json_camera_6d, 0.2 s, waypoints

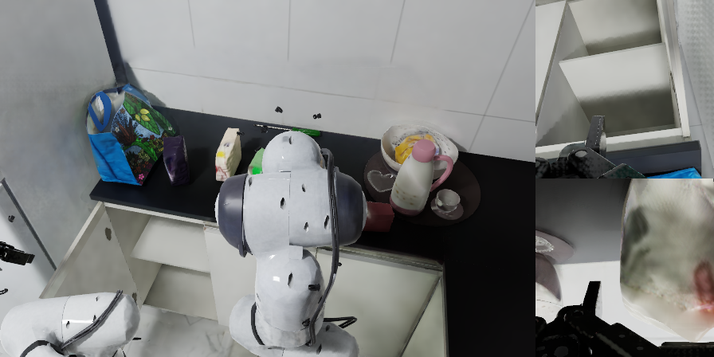R 118 22 1320, 37 -21 91, -90 -31 30, 88. L -604 180 1078, 19 31 93, -92 -28 29, 88. Camera 1058, 0 -70 -71
{"right": {"position": [0.118, 0.022, 1.320], "rotation": [-0.220, 0.927, 0.304, -0.902, -0.312, 0.297], "gripper": 0.088}, "left": {"position": [-0.604, 0.180, 1.078], "rotation": [-0.347, 0.908, -0.233, -0.917, -0.277, 0.285], "gripper": 0.088}}

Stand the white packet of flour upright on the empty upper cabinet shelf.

{"right": {"position": [0.121, 0.021, 1.328], "rotation": [-0.221, 0.927, 0.304, -0.903, -0.312, 0.295], "gripper": 0.088}, "left": {"position": [-0.604, 0.180, 1.078], "rotation": [-0.347, 0.908, -0.234, -0.918, -0.277, 0.285], "gripper": 0.088}}
